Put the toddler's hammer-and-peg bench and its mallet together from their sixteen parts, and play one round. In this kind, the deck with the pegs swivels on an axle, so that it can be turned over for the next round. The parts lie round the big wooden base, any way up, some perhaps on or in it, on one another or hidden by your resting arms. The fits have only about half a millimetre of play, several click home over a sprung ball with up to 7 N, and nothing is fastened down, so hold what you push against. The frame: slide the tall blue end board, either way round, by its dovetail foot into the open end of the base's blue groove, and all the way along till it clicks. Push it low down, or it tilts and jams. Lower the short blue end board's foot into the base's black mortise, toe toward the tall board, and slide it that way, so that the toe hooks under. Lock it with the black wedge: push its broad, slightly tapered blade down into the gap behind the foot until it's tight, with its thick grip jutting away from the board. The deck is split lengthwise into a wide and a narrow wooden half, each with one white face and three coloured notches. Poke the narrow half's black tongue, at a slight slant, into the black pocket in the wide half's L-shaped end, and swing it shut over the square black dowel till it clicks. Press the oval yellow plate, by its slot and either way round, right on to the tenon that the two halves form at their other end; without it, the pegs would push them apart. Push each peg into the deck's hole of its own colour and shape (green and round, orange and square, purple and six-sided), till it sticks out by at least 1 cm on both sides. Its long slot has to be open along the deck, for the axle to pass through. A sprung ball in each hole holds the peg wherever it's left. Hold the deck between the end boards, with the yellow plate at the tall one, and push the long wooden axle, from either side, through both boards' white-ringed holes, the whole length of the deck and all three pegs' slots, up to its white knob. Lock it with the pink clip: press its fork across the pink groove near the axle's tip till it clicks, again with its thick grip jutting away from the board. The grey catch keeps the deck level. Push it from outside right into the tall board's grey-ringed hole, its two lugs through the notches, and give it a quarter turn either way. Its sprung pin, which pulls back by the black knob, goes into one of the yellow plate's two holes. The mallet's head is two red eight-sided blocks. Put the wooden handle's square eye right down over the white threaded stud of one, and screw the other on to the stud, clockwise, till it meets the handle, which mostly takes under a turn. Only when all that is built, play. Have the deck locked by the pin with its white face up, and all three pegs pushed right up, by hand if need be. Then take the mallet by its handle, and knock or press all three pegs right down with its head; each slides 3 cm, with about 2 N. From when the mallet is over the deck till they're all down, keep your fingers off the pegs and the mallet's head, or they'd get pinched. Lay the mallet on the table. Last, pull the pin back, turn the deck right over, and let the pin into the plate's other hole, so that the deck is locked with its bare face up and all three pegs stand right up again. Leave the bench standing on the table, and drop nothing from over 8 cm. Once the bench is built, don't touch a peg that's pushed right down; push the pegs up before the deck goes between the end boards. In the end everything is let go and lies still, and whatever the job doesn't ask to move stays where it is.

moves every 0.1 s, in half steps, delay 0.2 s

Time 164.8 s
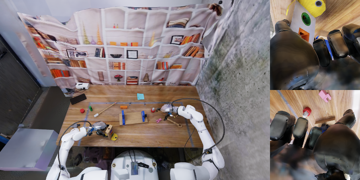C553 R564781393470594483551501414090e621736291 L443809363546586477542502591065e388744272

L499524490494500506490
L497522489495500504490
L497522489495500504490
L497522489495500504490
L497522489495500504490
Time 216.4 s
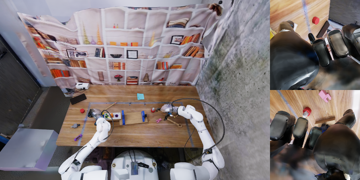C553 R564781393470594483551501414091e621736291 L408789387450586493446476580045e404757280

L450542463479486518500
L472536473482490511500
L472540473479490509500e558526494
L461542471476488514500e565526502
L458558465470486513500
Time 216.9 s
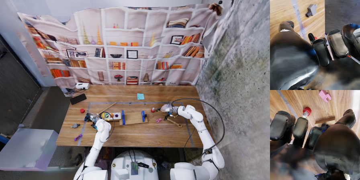C553 R564781393470594483551501414091e621736291 L399796381442578476441480578045e420769274

L456560464468486512500
L459554470468488512500e543508522
L468548475472492509500
L478540483478494506500
L481532485484494505500e532504513
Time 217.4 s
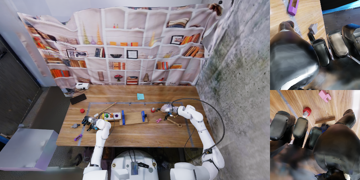C553 R564781393470594483551501414091e621736291 L389809373438562453435492575045e431772277

L486528488486496504500e540506511
L492528489488496500500
L491522491490498501500
L494516494492498502500
L494516494494498503500e539504508
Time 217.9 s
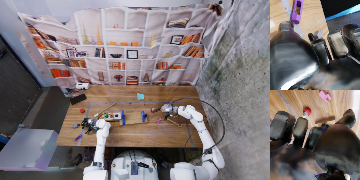C553 R564781393470594483551501414091e621736291 L385815371437554444432497574045e437773280

L494514494495498502500e548504508
L500522491493498496500
L493514492494498499500
L497508496
L501504498e520500505
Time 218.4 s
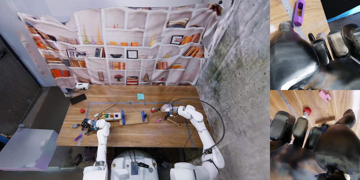C553 R564781393470594483551501414091e621736291 L383818369437551441432500573045e442773282

Le520500505
L505506498
hold
hold
hold
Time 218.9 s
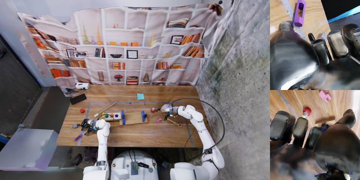C553 R564781393470594483551501414091e621736291 L383818369437550441432500573045e444773281

L490510490
L478518481
L476518477
L479514479e524502490
L484512484e532502492
L490518481
L486512483
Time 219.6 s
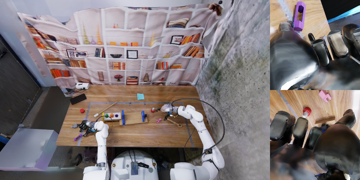C553 R564781393470594483551501414091e621736291 L379821366436550441432500574045e445774279

L489508487
L488508489e511500497
L490506490e513500498
L498508492498498499482
L498506495499498502482
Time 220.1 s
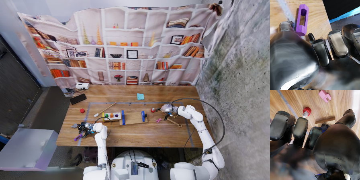C553 R564781393470594483551501414091e621736291 L377823364437550441432500573045e447774278

L499508497500498500493
L501508498
L500506500500500500472
L500504500500500500472
L500502500500500500479
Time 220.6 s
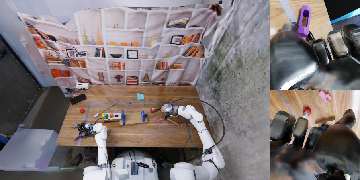C553 R564781393470594483551501414091e621736291 L376825363437550440431500572023e448774278

L500502500500500500479
L500502500500500500479
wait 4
L500478500
L500454500
L499444472502506497490
L500454447503510490490
L495460424503510490490
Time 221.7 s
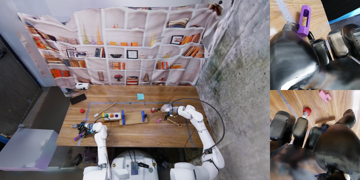C553 R564781393470594483551501414091e621736291 L377819363437551442433501574023e448774275

L493472448502506497490
L500470450503512490490
L514466446505522480490e503498424
L512452442506526481490
L514454450505526480490
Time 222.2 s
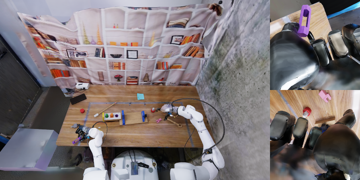C553 R564781393470594483551501414091e621736291 L380812350437561452444507583023e448776261

L522456464505526480490
L500500500500500500490
L500500500500500500490
L516494504502508492490
L502494501
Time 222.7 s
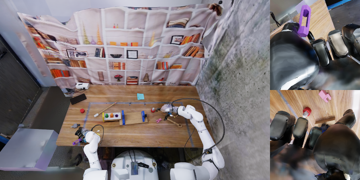C553 R564781393470594483551501414091e621736291 L383810349438567459452509587023e447775255

L497496498
L498496499
L498496499
L500494504e496500500
L504490518504502500490e487500502
L509482537509506496490e474500506
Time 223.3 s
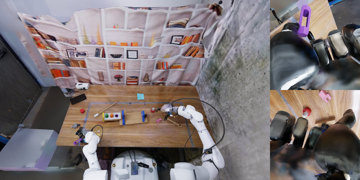C553 R564781393470594483551501414091e621736291 L384810349438568460453510588023e446775254

L516474553513510493490e462500511
L518464563516510493490e450498516
L526460572518512489490e439494519
L532456575517514486490e432490524
L537454573515516485490e425486527
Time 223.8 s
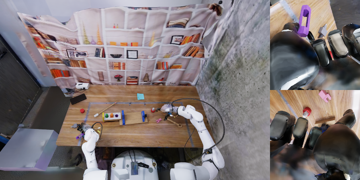C553 R564781393470594483551501414091e621736291 L389804362442577473461502592023e437774257

L542452569513516484490e421480527
L546454560510518483490e417474529
L548458550505518482490e416468531
L546462537501516482490e418462532
L545468525496514482490e422456532
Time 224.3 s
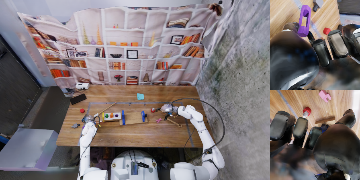C553 R564781393470594483551501414091e621736291 L402793378454588490476498597023e418769264

L542472514491512483490e425452532
L537476503488510484490e431448530
L531480494485508485490e438448525
L523484488484506487490e446448523
L518486485485504489490e453452519
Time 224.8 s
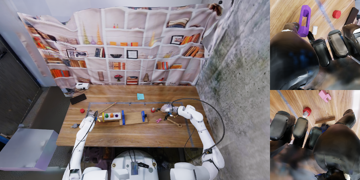C553 R564781393470594483551501414091e621736291 L414787380469594487487509599023e401758270

L512488482486504492490e462456515
L508492482487502495490e470464513
L503494486489500496490e478472511
L502496492492500498490e487482507
Le494492503
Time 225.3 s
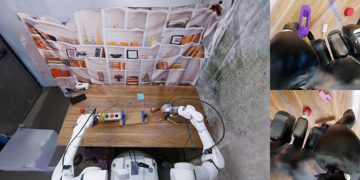C553 R564781393470594483551501414091e621736291 L418784376477595477492522597023e392749274

hold
hold
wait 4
L527498488499510490490
L554494477497518480490
L538494485499514486490e478472486
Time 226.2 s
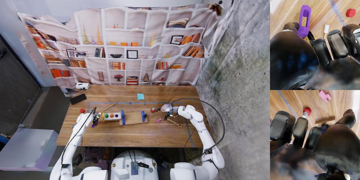C553 R564781393470594483551501414091e621736291 L420784375479595475495524597023e390746274

L539500499500514484490e473462499
L552508506497518480490
L539510504497512485490
L541506516498510483490e490478517
L558506523499514477490e492478527
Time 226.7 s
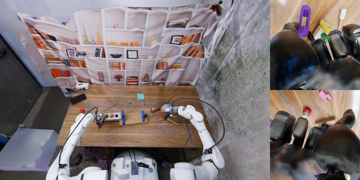C553 R564781393470594483551501414091e621736291 L432784373491596475512526596023e388743275

L538510519499512486490
L541508525500512484490
L555504537500512475490
L546504533501510478490e511504534
L539502540502506480490e514504537
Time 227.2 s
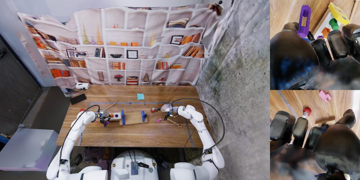C553 R564781393470594483551501414091e621736291 L445786379506597475527523594023e388742281

L541502550503508479490
L543502549503508479490
L534502558503504479490
L531500568503502479490
L529500567503502479490
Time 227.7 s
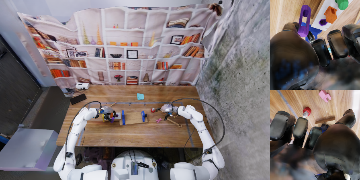C553 R564781393470594483551501414091e621736291 L454787390522594475535516592023e394744292

L523502561504502484490
L514508553504502489490
L510510544502500492490
L507506536501500494490
L507504529501500494490
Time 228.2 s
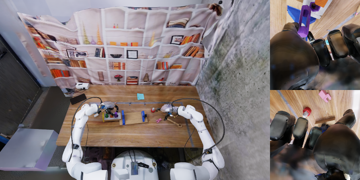C553 R564781393470594483551501414091e621736291 L458789404534591477538509592023e402745304

L506502522
L503508511
L503510506
L503514504
L503514502
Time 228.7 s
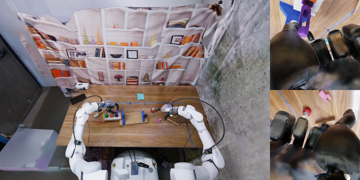C553 R564781393470594483551501414091e621736291 L458791408536591477538508592023e404744308

L503514502501502498490
L503510502
L503504502
hold
hold
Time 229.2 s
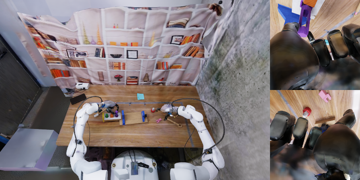C553 R564781393470594483551501414091e621736291 L458794408536591477538508592023e405744310

hold
hold
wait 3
L501504498501498498490
L501508498
L499508497
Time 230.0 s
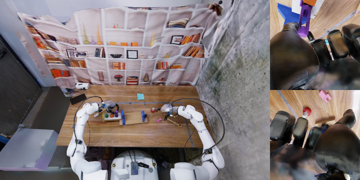C553 R564781393470594483551501414091e621736291 L459793408537590478538507592023e406744310

hold
hold
hold
L497504501500498500490
L497508501
L497510501
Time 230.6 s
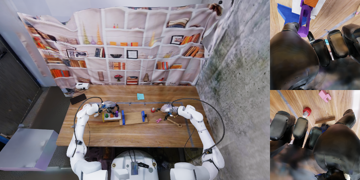C553 R564781393470594483551501414091e621736291 L459795408537590478538507592023e406745309

L497510501498498499490
L498512499
L501512498
L499516497
L499518497
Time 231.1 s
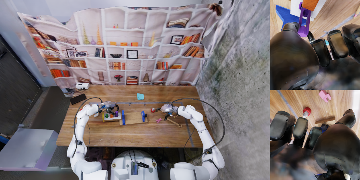C553 R564781393470594483551501414091e621736291 L458797409538590479536507593023e406745309

L499514497
L501512498
L500512500
L501512498
L500512500
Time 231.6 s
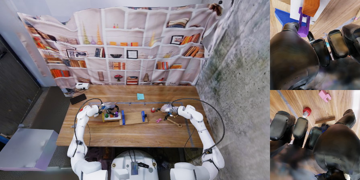C553 R564781393470594483551501414091e621736291 L458800408538590478536507593023e407745309

L498516499
L499514497
L499514497
L497518496
L499514497
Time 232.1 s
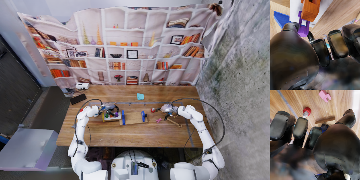C553 R564781393470594483551501414091e621736291 L458803408538590479536507593023e407745310

L499514497
L500516496
L500512496
L500508496
L500506496
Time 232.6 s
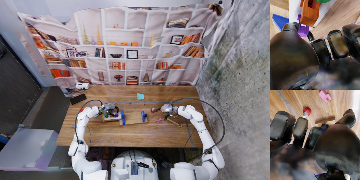C553 R564781393470594483551501414091e621736291 L458805408538590479536507593023e408745310

L500506496
L500506496
L500506496
L500506496
L500506496
L499504497
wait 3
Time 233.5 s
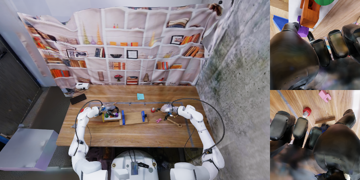C553 R564781393470594483551501414091e621736291 L458806408538590478536507593023e408745310

hold
L501496503
L503490506503500499490
L503490506503500499516
L503490506504500497516
L502490505502500497514
L502492505
L501490507
